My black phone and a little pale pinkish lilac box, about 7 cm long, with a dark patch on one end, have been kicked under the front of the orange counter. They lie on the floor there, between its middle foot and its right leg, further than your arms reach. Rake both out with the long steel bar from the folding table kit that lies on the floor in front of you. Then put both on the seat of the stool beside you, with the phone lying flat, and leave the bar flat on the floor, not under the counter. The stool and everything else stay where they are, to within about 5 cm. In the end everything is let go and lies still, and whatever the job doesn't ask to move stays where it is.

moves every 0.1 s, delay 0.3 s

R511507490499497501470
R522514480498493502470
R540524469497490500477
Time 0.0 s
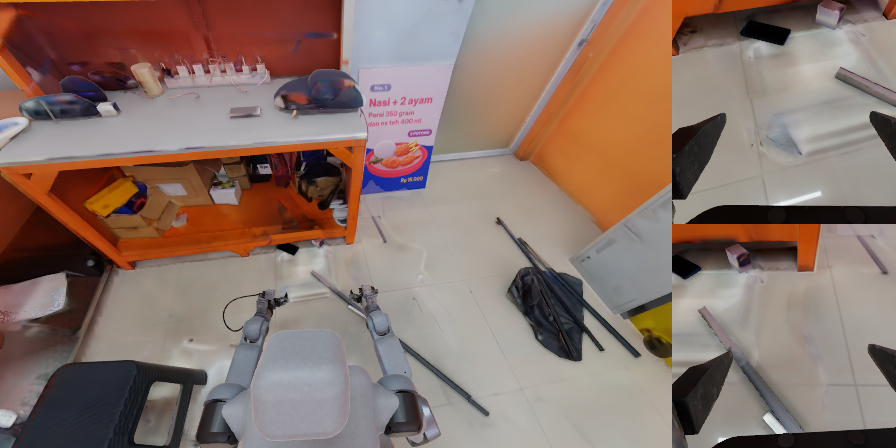C551 R536822403485560579598497521102e574777255 L429821399508557582600499491102e411780247

R546529463496488499494
R550533459496488498500e551461483
R550533459496488498500e545462487
R550534457495487497500
R550534458496487498500
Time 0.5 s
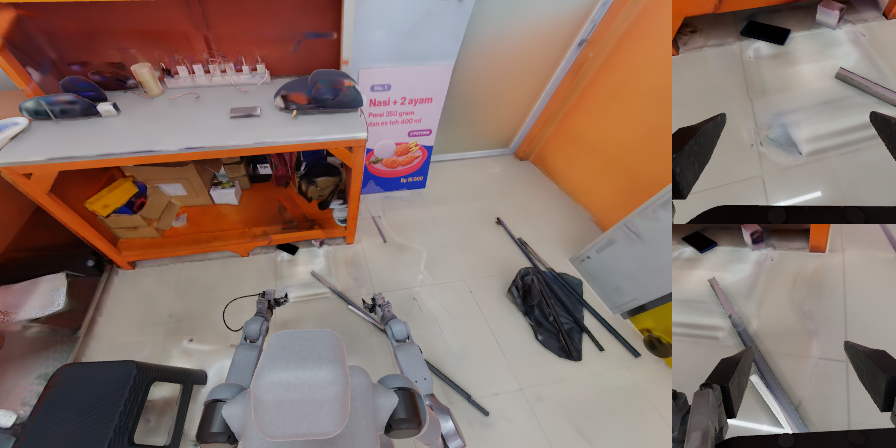C551 R549830391471561574593500537072e589768248 L429821399508557582600499491102e411780247

R551533459496488497500
R552534458496488497500
R551532459496488497500
R552534458496488497500
R550533460497488497500
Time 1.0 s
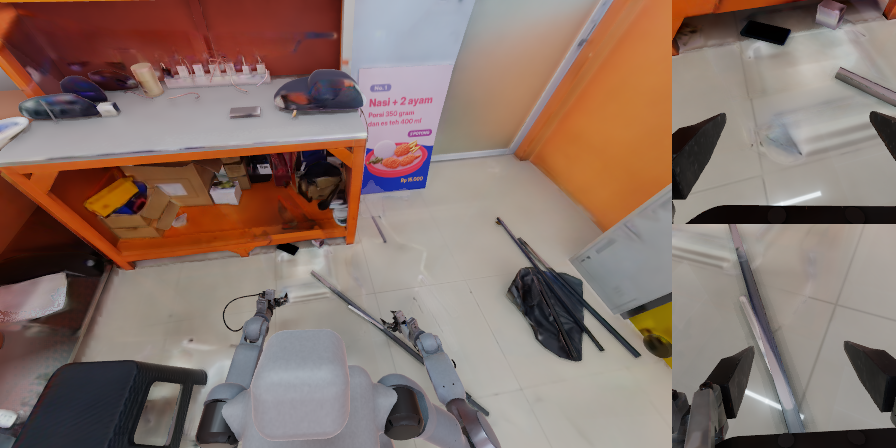C551 R572844371456565562581500558072e605752245 L429821399508557582600499491102e411780247

R550531462497489497500
R541525470497491497500
R533519477497494497500
R517510489499497499500
R507504497
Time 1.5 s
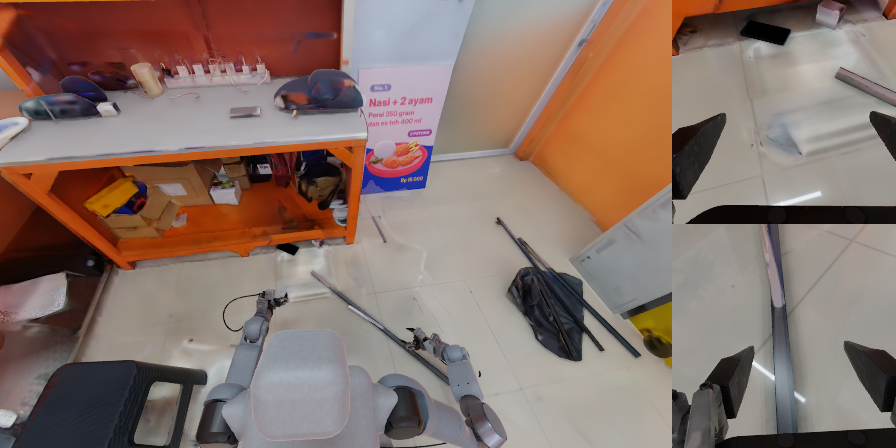C551 R594859351446570548566500575072e609749251 L429821399508557582600499491102e411780247

hold
hold
hold
hold
hold
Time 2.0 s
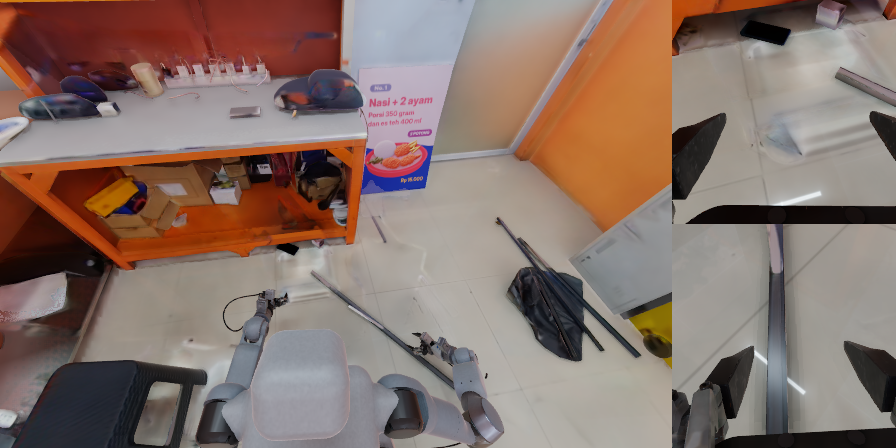C551 R600862347446571544563500578072e609750254 L429821399508557582600499491102e411780247

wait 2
R495512497
R490524494500501500500
R488530493
R491530494
R497525498
R500522500
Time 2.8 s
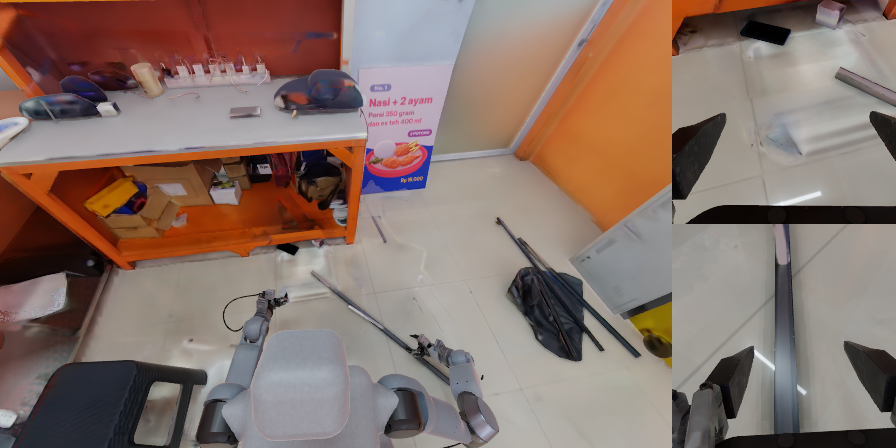C551 R597868346445571544563500578072e606753255 L429821399508557582600499491102e411780247

R502516501
R502511501
R502505500
R501502500
R501500500500501500460
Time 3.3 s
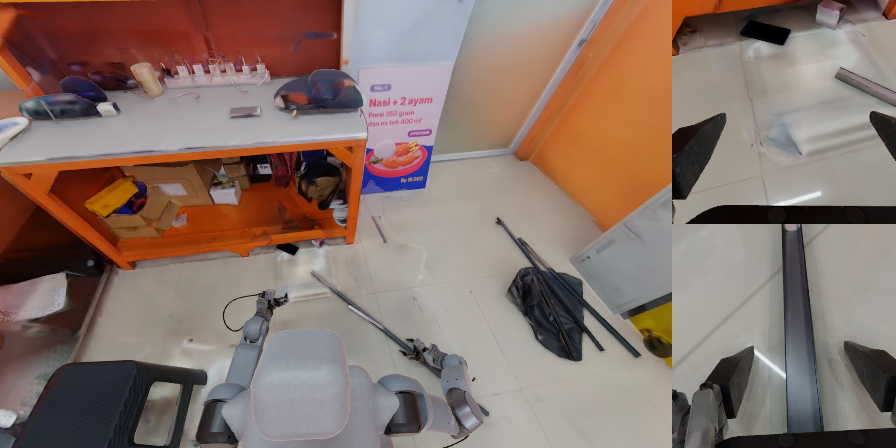C551 R595879345446571545563500577072e601760261 L429821399508557582600499491102e411780247

R500500501500501500460
R500500501500501500460
R500500499500500500460
R500500499500500500470
R501500500500500500481
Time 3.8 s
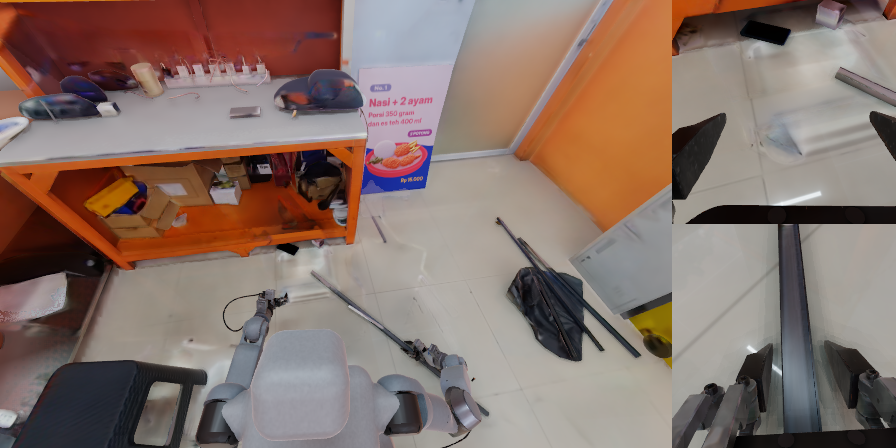C551 R596880345446571545564500577037e600761262 L429821399508557582600499491102e411780247

R501500500500500500480
R501500500500500500480
R501494500499500499490
R501489500498500498490
R500490500
R500494502
R499497502
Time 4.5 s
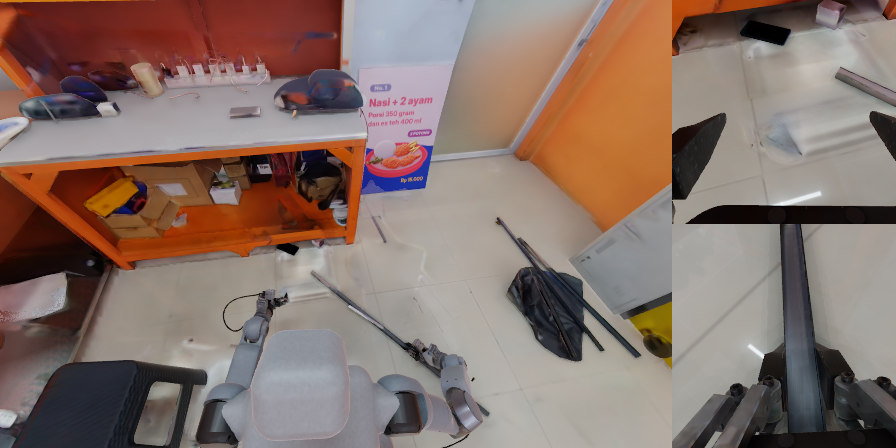C551 R595879344447572544564501577021e601760261 L429821399508557582600499491102e411780247

R500498502
R500498502
R500497502
R499498502
R499498502
R500498502
R500499502
R500499502
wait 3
R502500510501503500490
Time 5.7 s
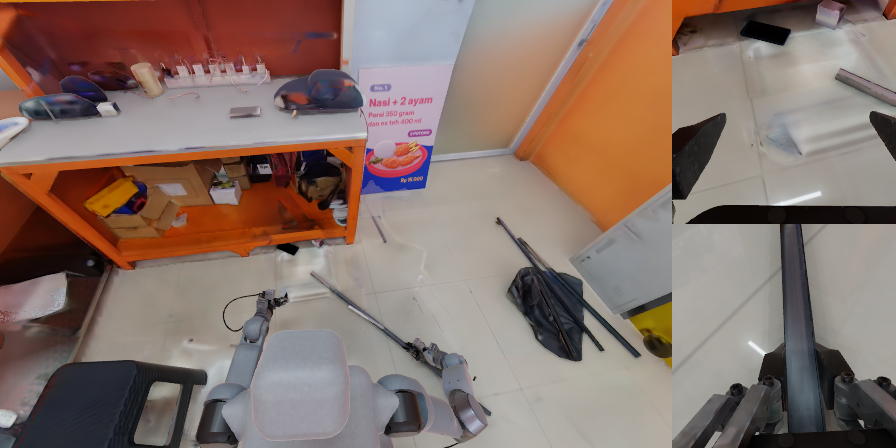C551 R595878344447573543564501577021e602758259 L429821399508557582600499491102e411780247

R504499519501506500490
R504499532500510500490
R503500539500512500490
R498499543501513500490
R494498542501512500490
R490498533501509500490
R488498526501507500490
